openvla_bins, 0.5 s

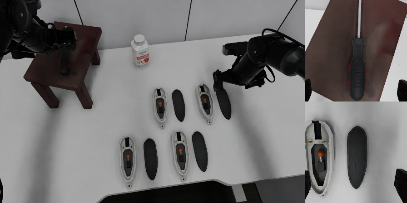R 250 -50 713, -3 33 94, 100 -8 6, 95. L -265 -138 592, -6 5 100, 98 -18 7, 99. Camera 693, 0 -52 -86

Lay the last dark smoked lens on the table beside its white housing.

127 129 118 132 126 128 255 128 127 126 128 128 128 254
